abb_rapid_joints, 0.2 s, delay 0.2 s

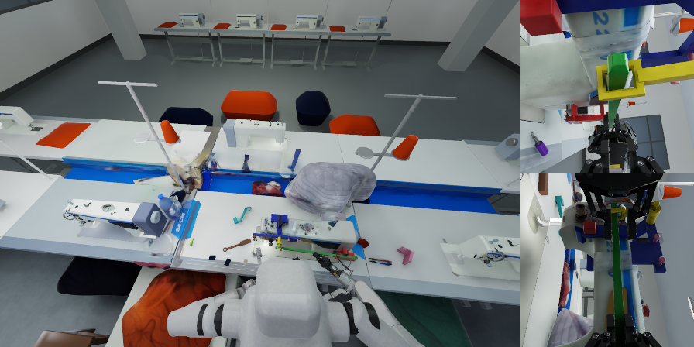R joints -58 50 12 -117 -68 -26 -39, 272 -206 177, 68 73 3, -4 0 100, 10. L joints 1 41 64 -125 -104 -11 -5, 246 -102 180, 51 -86 2, -5 0 100, 18. Camera -42 72 1210, 64 0 -77, -1 -100 -1
T_ROB_R: MoveAbsJ [-58.0,50.1,11.6,-116.6,-67.5,-26.3,-39.4], vmax, fine, tool0;
T_ROB_R: g_MoveTo 9.8;
T_ROB_L: MoveAbsJ [1.1,40.6,63.6,-124.5,-103.7,-10.9,-4.7], vmax, fine, tool0;
T_ROB_L: g_MoveTo 18.3;

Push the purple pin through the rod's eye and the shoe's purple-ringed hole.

T_ROB_R: MoveAbsJ [-56.6,50.2,9.9,-118.0,-66.2,-26.1,-36.8], vmax, fine, tool0;
T_ROB_R: g_MoveTo 0.0;
T_ROB_L: g_MoveTo 19.4;
